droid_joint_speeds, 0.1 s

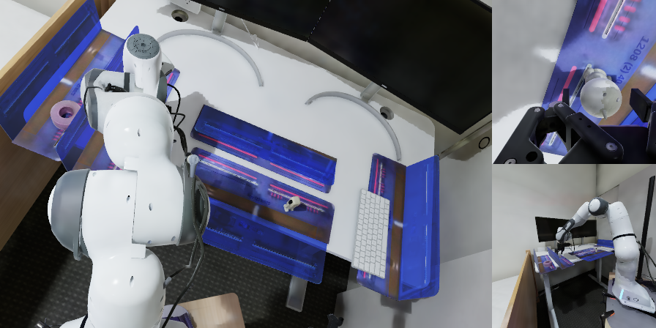R joints -8 18 4 -113 -1 146 2, 674 -47 44, 26 -2 -97, 7 100 0, 73. Camera -10 -4 994, 42 -31 -85, -14 -95 28

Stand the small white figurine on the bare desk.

[0.00, 0.00, 0.00, 0.00, 0.00, 0.00, 0.01, 0.62]
